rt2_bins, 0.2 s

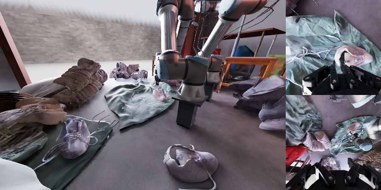R 377 -323 614, 47 3 -88, -1 100 3, 87. L 452 -35 134, 2 3 -100, -85 53 0, 21. Camera -170 880 449, 63 -68 -38, -74 -67 -1

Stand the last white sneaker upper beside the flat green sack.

0 128 128 128 128 128 128 1 128 127 120 128 128 126 150
